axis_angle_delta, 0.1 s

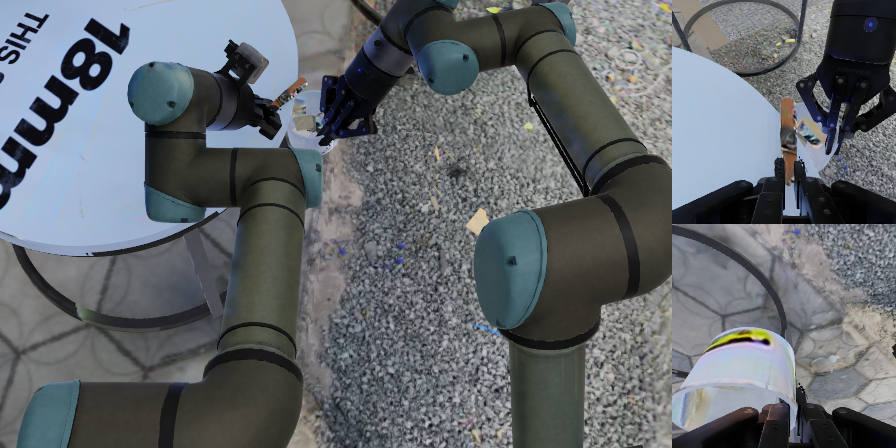R 641 68 441, -27 59 -76, -93 -37 4, 7. L 657 154 533, 34 -43 -84, -81 -59 -2, 10. Camera 2 173 1655, 37 -7 -93, -19 -98 0

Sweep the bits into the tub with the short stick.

right position: 0.0 0.0 0.0; gripper: 0.0
left position: 0.2 0.0 1.7; rotation: -0.41 -0.87 0.28 0.2; gripper: 0.0
